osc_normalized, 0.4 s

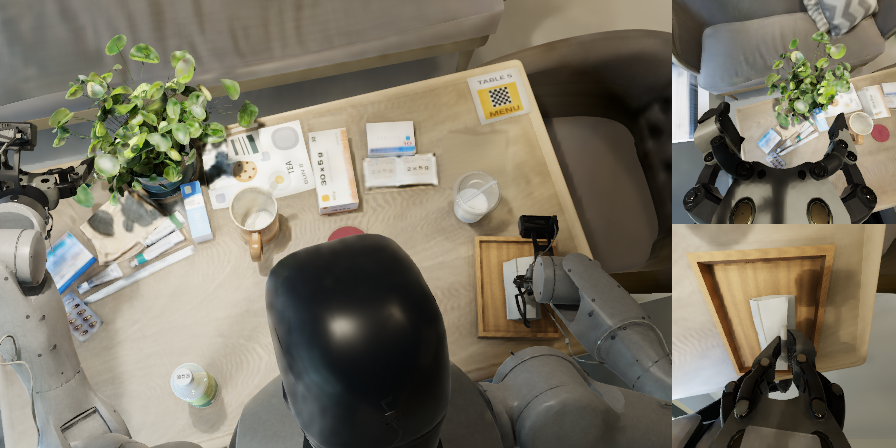R 241 -417 46, 22 -6 -97, -27 -96 0, 8. L 559 359 381, 80 -18 -57, -24 -97 -3, 121. Camera -34 44 1607, 29 -7 -95, -24 -97 0

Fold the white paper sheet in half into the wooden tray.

[-0.013, -0.042, -0.057, 0.000, 0.000, 0.000, 1.00, 0.000, 0.000, 0.000, 0.000, 0.000, 0.000, -1.00]
